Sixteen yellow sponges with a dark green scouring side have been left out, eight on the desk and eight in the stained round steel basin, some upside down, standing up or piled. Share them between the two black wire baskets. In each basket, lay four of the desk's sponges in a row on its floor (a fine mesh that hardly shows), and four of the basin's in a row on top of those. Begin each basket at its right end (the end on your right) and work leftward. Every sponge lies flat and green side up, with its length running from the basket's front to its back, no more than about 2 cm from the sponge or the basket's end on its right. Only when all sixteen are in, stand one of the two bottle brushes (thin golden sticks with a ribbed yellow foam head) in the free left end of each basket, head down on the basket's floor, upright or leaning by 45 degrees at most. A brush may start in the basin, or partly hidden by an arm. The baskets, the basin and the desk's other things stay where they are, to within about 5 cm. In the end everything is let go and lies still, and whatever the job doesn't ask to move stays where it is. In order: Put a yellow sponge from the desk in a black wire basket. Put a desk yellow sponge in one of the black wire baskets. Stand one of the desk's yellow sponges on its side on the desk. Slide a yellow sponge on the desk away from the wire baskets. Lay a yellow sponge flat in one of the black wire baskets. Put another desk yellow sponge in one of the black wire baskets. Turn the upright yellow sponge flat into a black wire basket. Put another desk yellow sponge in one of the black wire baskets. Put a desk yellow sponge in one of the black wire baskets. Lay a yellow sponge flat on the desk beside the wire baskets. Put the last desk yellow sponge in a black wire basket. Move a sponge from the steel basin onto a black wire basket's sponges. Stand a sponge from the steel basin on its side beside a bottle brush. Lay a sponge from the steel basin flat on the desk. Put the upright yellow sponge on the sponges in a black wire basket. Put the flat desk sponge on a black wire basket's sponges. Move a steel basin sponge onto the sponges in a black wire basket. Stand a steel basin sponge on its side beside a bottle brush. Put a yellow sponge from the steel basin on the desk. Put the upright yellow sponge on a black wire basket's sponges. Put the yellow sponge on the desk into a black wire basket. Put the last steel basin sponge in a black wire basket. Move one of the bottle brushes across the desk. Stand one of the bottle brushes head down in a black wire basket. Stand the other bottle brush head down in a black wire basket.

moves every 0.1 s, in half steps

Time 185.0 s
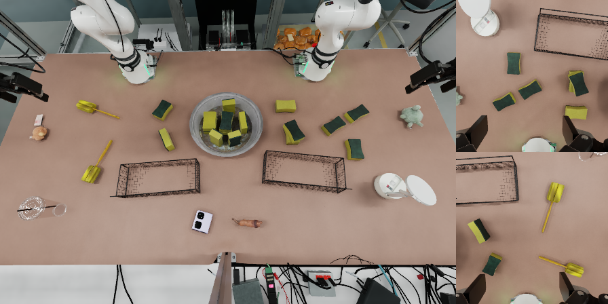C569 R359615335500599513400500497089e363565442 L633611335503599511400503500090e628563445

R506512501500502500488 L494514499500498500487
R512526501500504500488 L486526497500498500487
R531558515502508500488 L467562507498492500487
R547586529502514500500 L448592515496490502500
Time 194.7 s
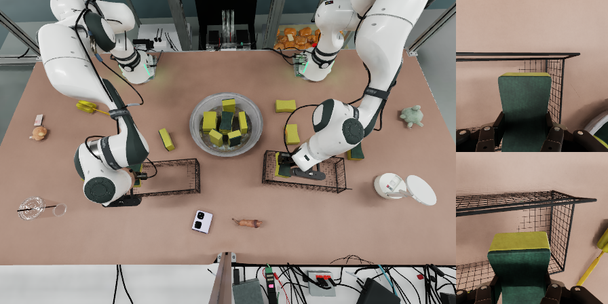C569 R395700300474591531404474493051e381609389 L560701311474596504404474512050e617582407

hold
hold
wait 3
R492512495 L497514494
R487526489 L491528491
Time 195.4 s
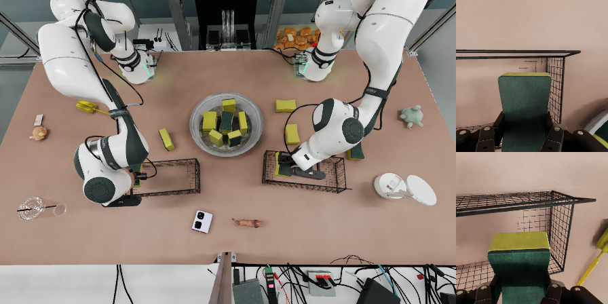C569 R395701300473591531404474493051e381610389 L560702312474597504404474513050e617582407

R473556485500502502490 L483558492
R464586482 L475586489
R464602480 L467604491
R466608482 L463612488
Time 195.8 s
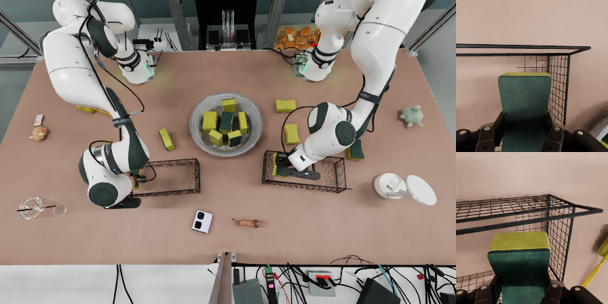C569 R390710299472590532404472494051e380614387 L558710313474596504404473512050e616584404

R469592485 L461600486
R471576489 L463584484
R479552492 L472562481
R485534492 L478544478
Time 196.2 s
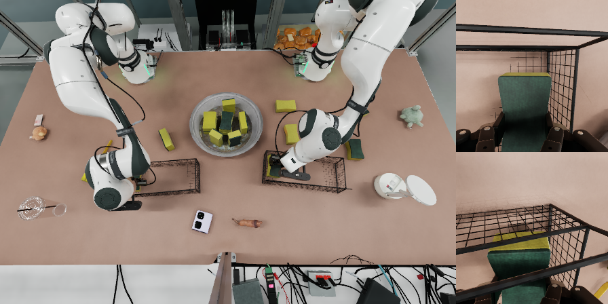C569 R386721298472590532404472494051e379619385 L554720315473596505405472513050e615589400

R492520497 L487530474
R496512500 L493522475
R498508500496500496515 L494518475498498496514
R498506502496500496515 L494518477498498496514
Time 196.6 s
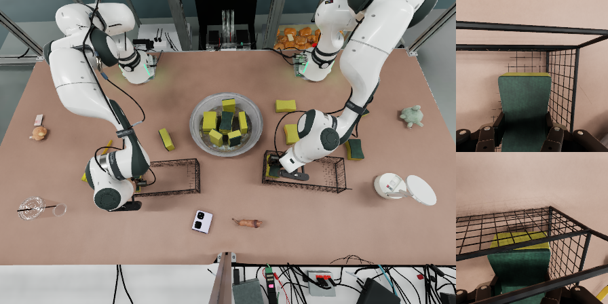C569 R385722298472590532404472494053e379619385 L554721315473596505405472513052e614590399

R498506504496500498515 L494518477498498496514
R497504506498500498511 L494516479498498496509
R497490512 L498506484
R498478516 L501496490
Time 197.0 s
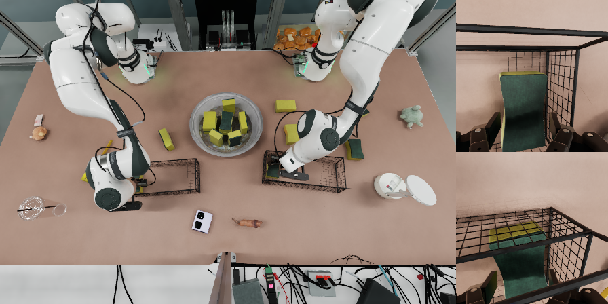C569 R385723298472591532404472494066e379618385 L554721315473596505405472513064e614589400

R510444535501496494500 L514464505507498491500
R523414553503494492500 L526432521513496487500
R551398594508486485500 L549408549528496479500
R577392631514478481500 L571394570539494474500
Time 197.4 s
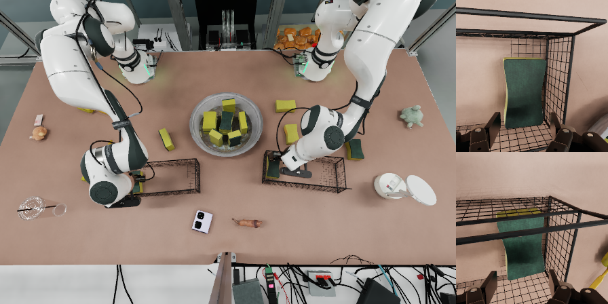C569 R388713302472591531404475489066e379609389 L557713321476596514404475510064e615585403

R599416669520472478494 L590418586547494469518
R611444694525470474494 L599448591552494465518
R615484695527470477494 L598506582554494465517
R614514685527470477500 L595552570554494465500
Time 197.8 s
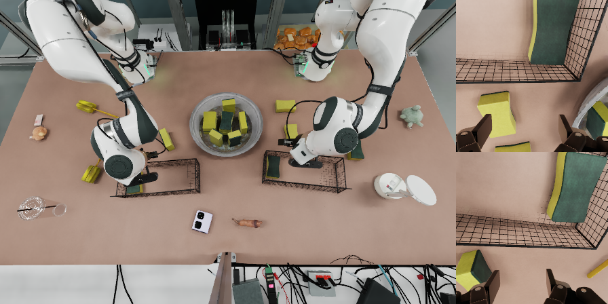C569 R405704325475589538405486470060e380594398 L569702338487591540401485503082e616581408

R600532663522474480500 L584582559549494469500
R586538644520478482500 L575598548543496472500
R561530609514486483500 L559588530533498477500
R542518583509490487500 L547570517522498480500
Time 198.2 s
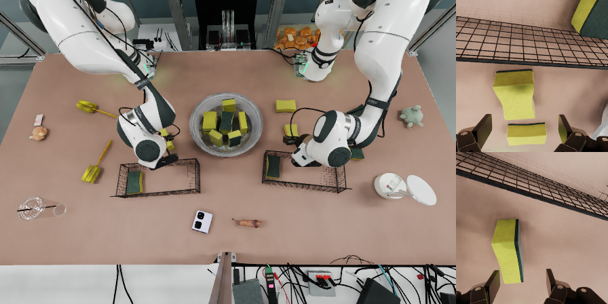C569 R417709344475586545410495457060e383591402 L579713349493581559400493498082e617587402

R523506551503496488500 L532542497512500483500
R515498532501500490500 L524522484506502484500
R512494521499504490500 L520512478501502486500
R514492518499504492500 L519510476499502486500
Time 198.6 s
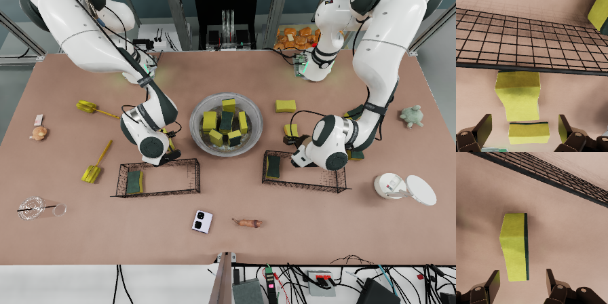C569 R417710347474585545411497455060e383590403 L580715351494578562400494497082e617589399

R512494517499504492500 L518514478499502486500
R512496515499504492500 L518516480499502486500
R509496515499504494500 L512516481501502490500
R505496511 L506514483501502494500
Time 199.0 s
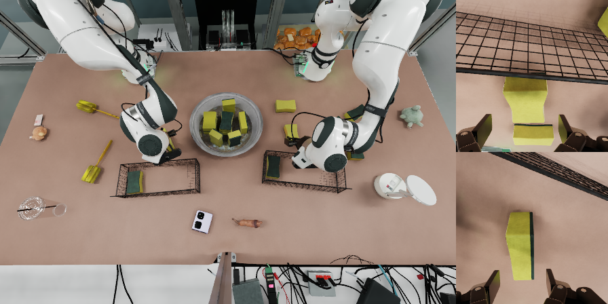C569 R419710349477586545410499456060e382588405 L582716349498579562400499498082e617590398

R501496506 L501510488
L501504494
hold
R502504498 L500494502
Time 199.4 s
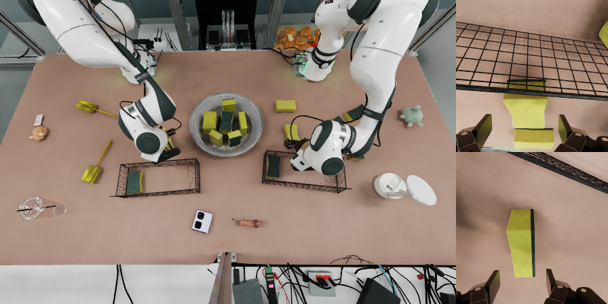C569 R419709350478587545410500457060e382587406 L582718348499578562400500498082e616593396

R502504498 L502494502
R502504498 L502494502
R502504498 L502496504
R502504498 L502496504
R502504496 L502496504
R502504496 L502496504
R502504496 L502496504
R505506490 L499506506
R510510483 L499520510500498500500
R514526477 L498540524
R517538472 L498558536500496500500
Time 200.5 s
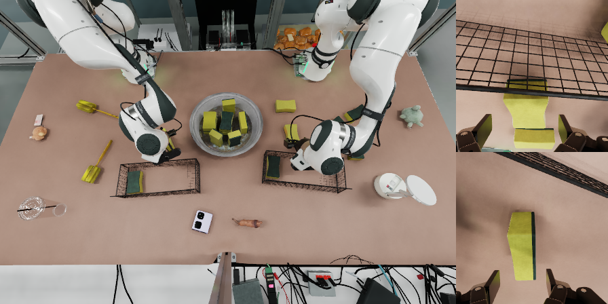C569 R420711349479587545410500457060e382588404 L582719349499578562400501498082e616593397

R509556487 L496566540
R502568500 L494564540
R493564511 L493552529
R488556515 L492540521
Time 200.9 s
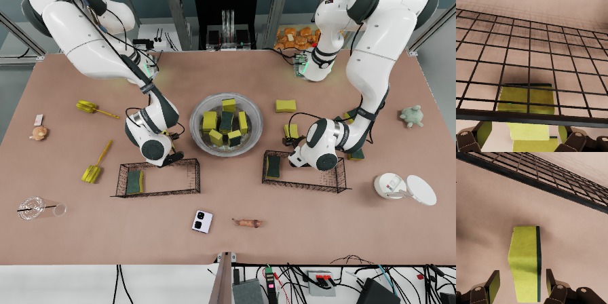C569 R421720349481586546409502458060e383592401 L583725355500578563400501498082e615593397

R484538514 L493528511498496502460
R483524510497496506500 L491520507498496502460
R481510504497498506460 L492516503498496502460
R482502502497498506460 L492514503498496502460
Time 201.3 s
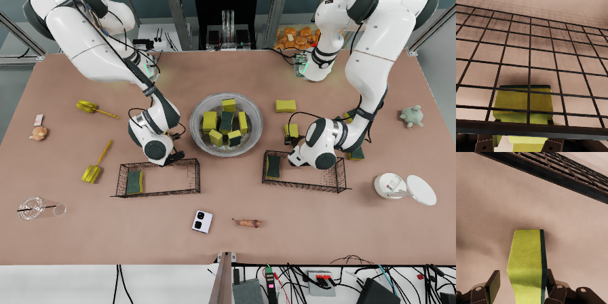C569 R421724352481586547410503457051e383593400 L583726356500578563400501498052e615593397

R482498498495498506460 L492514503498496502460
R482498498495498506460 L492512503498496502460
R482496500495498506472 L495502510498496502460
R482496500495498506472 L497492514
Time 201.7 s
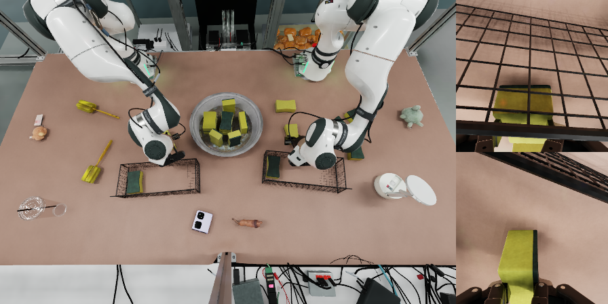C569 R421724352481586547410503457028e383593400 L583726356500578563400501498052e615592397

R478486504495498506472 L486456523494498503490
R475476507495498506490 L475420530490500503490
R455456503490506503490 L443380546478504504490
R440436500482514500490 L413352565468508503490
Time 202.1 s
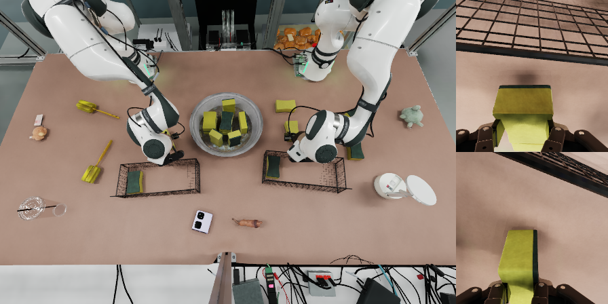C569 R419723351481587546409503458028e381591402 L580717358502581559400502501052e615585404

R405428490470532495490 L384352591457512504490
R378428490461546492490 L368362609451514505490
R350436489450558493490 L365390619447516509490
R336444493444564494490 L367412621447516511490
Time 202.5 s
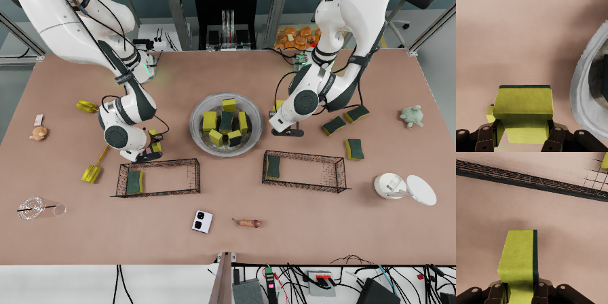C569 R404715345495595531402502478028e373579413 L559697370506593537401502510052e613570428

R333450497442568500490 L372432615447518511490
R337454499441570502490 L372442611446516513490
R345458498443570506490 L371454603448518513490
R352462495443568510490 L371460597446518515490
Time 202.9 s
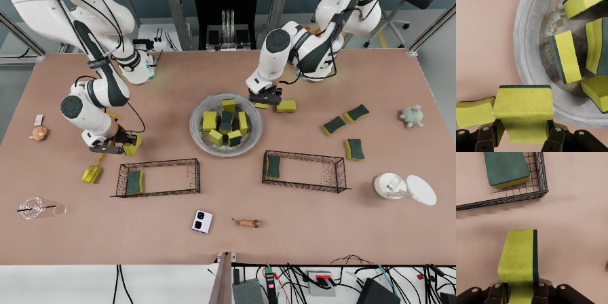C569 R379711340500600501401500513028e366570429 L537689388503599511402500520052e614564449

R362468494448564513490 L372472591446520515490
R370474491452558517490 L370480587446520515490
R384478490458552518490 L365494583448520515490
R393480487460548518490 L357504580450520517490
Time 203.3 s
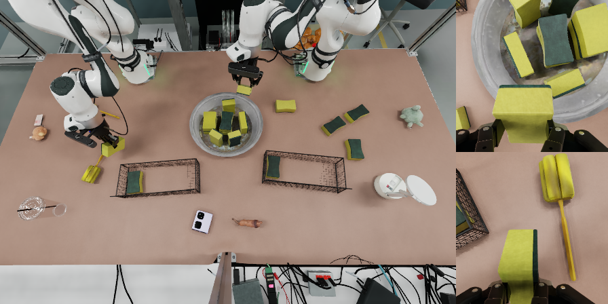C569 R359709337488597478409499542028e363567435 L517687402496598482405502530052e613563457

R403482488466542517490 L355514578456520520490
R407484484468540517490 L351528581462520520490
R405486482470540519490 L345540583467520523490
R402490474470542521490 L336544586471520523490
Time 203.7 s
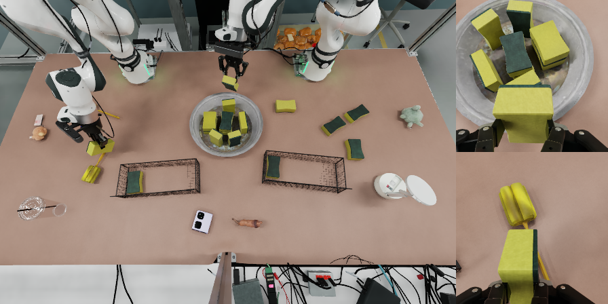C569 R345708337474591467420499560028e360567435 L500689414484589456409504541052e606565453

R393492465469544525490 L330554589471518523490
R382498458469546529490 L326562593469518523490
R366504450470552537490 L326570593469518525490
R355506445467556543490 L328578593469516525490
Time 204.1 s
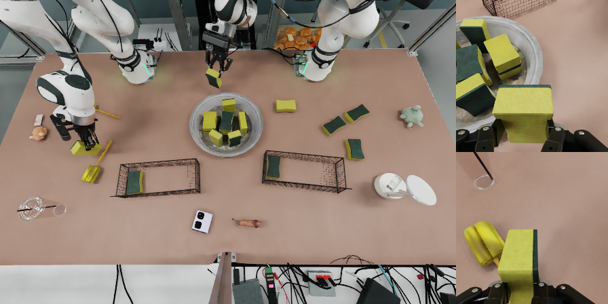C569 R328708335453581464439499579028e358569431 L479696428468575443414502551052e590573442

R349508442469558549490 L347576579474514521490
R350510438471558551490 L362572566478510520490
R367508442475550548490 L397556544484506514490
R385508446479544546490 L423540524489504511490
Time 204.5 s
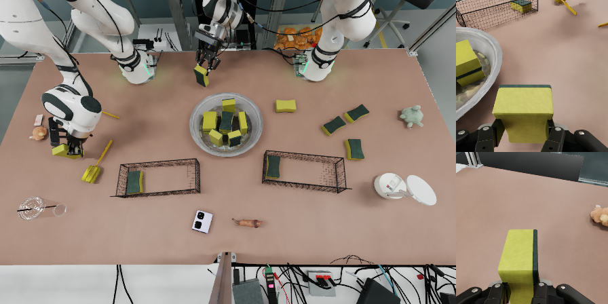C569 R307709331427563474465498594028e358574420 L463705440457564436418502557052e574585441

R414504455484532537490 L451522507495500508490
R437498463489522527490 L470508499499500506490
R463492472492514517490 L479500494
R476484479493508513490 L483500494
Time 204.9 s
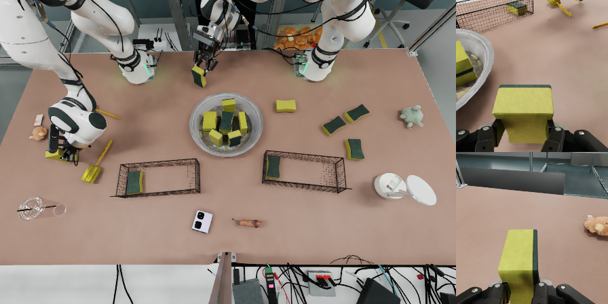C569 R298712327418554480476498597028e358580410 L460707440456562435418502558052e570588441

R484478484493504509490 L484500496
R489478489495504510490 L486502497
R489478489495504510490 L486502497
R491478489495502510490 L488504497
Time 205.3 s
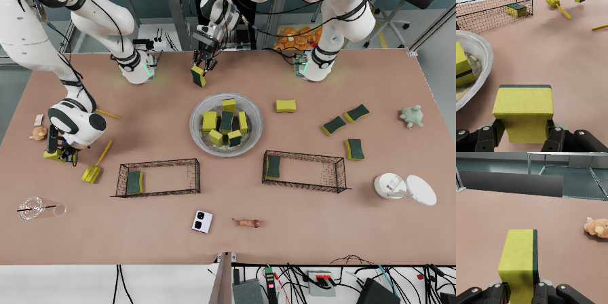C569 R297711327417552481477499597028e359581410 L459706440455561435418501558052e570588441

R495484489495502508490 L490506497
R497490492 L494508499
R496496496 L496508500
L498506502
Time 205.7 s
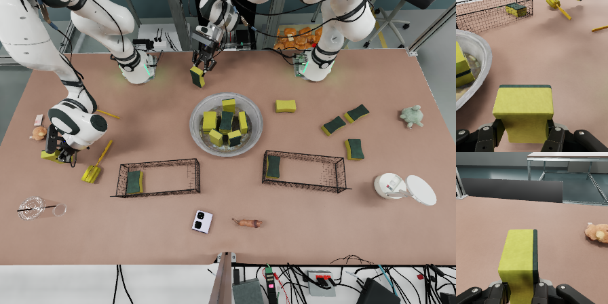C569 R297709325415550480477500597028e360581410 L458707440455562435418500557052e570589441

R496504502
R498504502
hold
L502496502
